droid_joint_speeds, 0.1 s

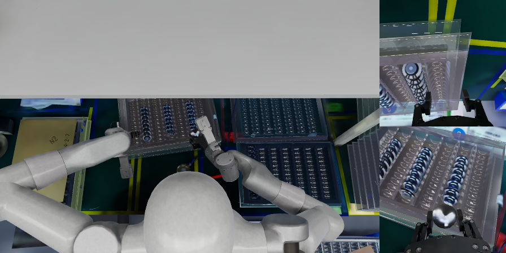R joints 17 38 -55 -124 64 41 -45, 392 -18 118, 66 38 -65, 49 -87 -1, 40. L joints -103 63 126 -121 40 -10 -57, 395 255 125, 40 5 -91, -13 99 0, 52. Camera 36 4 1222, 33 0 -94, -1 -100 -1

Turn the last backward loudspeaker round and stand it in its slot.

[0.56, 0.21, -0.50, 0.01, -0.77, 0.58, 0.57, 0.66, 0.00, 0.00, 0.00, 0.00, 0.00, 0.00, 0.00, 0.26]
